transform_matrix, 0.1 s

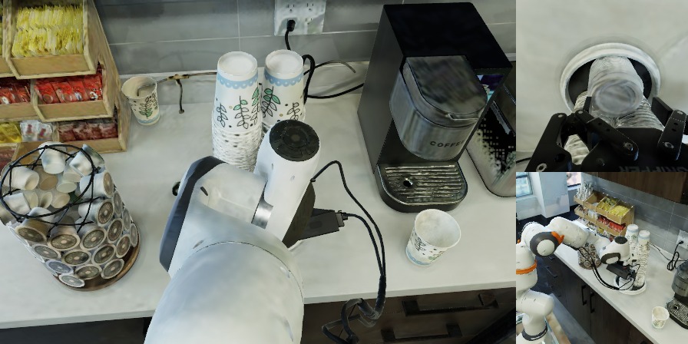R 610 -2 105, 26 10 -96, -30 95 2, 88. Camera 147 -7 850, 60 3 -80, 4 -100 -1
matrix: -0.917 -0.301 0.262 0.610 -0.284 0.954 0.101 -0.002 -0.281 0.018 -0.960 0.105; gripper: 0.088

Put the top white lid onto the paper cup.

matrix: -0.913 -0.296 0.282 0.617 -0.283 0.955 0.087 -0.005 -0.295 -0.001 -0.955 0.093
